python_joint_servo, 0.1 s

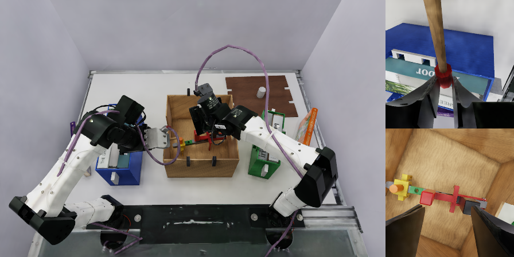R joints 47 89 82 -41 18 15, 307 -43 204, 66 25 -71, 40 -92 5, 59. L joints -33 68 81 -81 3 55, 195 204 237, 28 -24 -93, -96 -7 -27, 19. Camera -162 15 944, 51 -1 -86, -1 -100 0
right.servo_j([0.825, 1.561, 1.429, -0.708, 0.313, 0.268])
right.gripper.move(0.059)
left.servo_j([-0.575, 1.191, 1.413, -1.416, 0.057, 0.960])
left.gripper.move(0.019)

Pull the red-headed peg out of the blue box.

right.servo_j([0.784, 1.516, 1.362, -0.751, 0.346, 0.383])
right.gripper.move(0.060)
left.servo_j([-0.734, 1.203, 1.413, -1.512, -0.012, 0.818])
left.gripper.move(0.000)
